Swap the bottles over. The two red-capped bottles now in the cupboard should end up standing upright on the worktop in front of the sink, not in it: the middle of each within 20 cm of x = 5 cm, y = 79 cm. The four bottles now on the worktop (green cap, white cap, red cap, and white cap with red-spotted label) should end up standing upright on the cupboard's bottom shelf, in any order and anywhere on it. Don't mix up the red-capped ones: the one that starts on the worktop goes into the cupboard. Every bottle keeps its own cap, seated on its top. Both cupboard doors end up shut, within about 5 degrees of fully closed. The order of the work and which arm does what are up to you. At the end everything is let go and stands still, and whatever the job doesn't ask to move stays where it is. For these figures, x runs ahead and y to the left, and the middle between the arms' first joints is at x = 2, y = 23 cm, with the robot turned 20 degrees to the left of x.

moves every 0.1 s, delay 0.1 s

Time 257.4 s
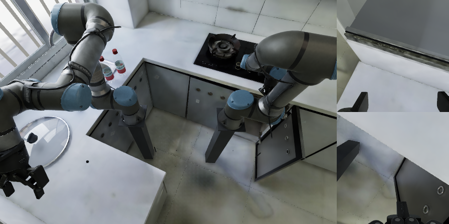C559 R652746420511596475598494521000 L391640263496582443400500507087

R554493477503486511500
R554493476504486511500
R556495473505485511500
R557497472507484512500
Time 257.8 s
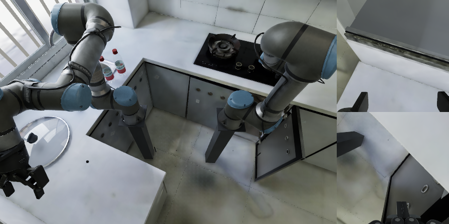C559 R672743411501598480592507538000 L391640263496582443400500507087

R557500469509483512500
R556502468510483513500
R553508465512482513500
R552512464513481514500
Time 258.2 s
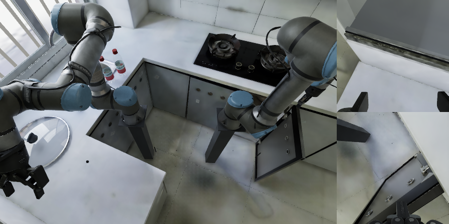C559 R693743400489599490580515558000 L391640263496582443400500507087

R545522462516480515500
R540529463517479515500
R526543464519479516500
R517551466519480517500
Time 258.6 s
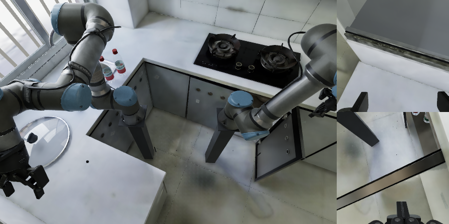C559 R709751387471595505559514580000 L391640263496582443400500507087

R505554472518482516500
R500551477516485514500
R496540484513488510500
R496532487510491508500
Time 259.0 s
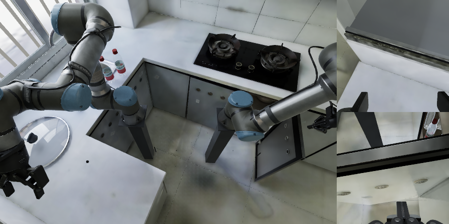C559 R712769377450585516537504593000 L391640263496582443400500507087

R497516494505495504500
R499508497502499502500
hold
hold
